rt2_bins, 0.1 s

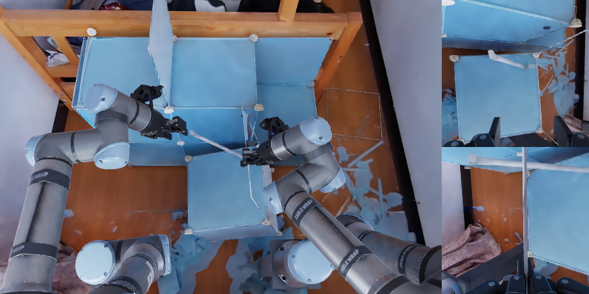R 309 -128 816, 0 57 -82, -1 -82 -57, 4. L 378 86 897, 10 -48 -87, 1 -88 48, 59. Camera -34 -52 1794, 38 0 -93, 0 -100 0

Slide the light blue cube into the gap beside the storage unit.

0 127 132 128 128 128 128 255 127 125 126 127 129 128 82
